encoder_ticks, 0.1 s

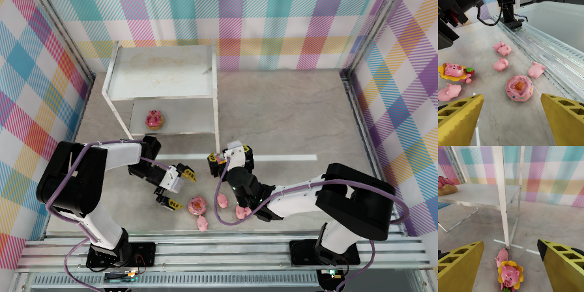R joints 62 95 31 46 43 12, 286 -19 130, 93 29 -23, 30 -95 2, 82. L joints -15 99 45 -47 58 111, 179 112 59, -32 -80 -51, -90 42 -9, 84. Camera -107 1 854, 50 1 -87, -1 -100 -1
2751,3124,2395,2568,2537,2183,82,1882,3179,2559,1509,2713,3309,84

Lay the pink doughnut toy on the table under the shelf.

2747,3116,2391,2559,2528,2188,82,1878,3187,2549,1462,2731,3309,85
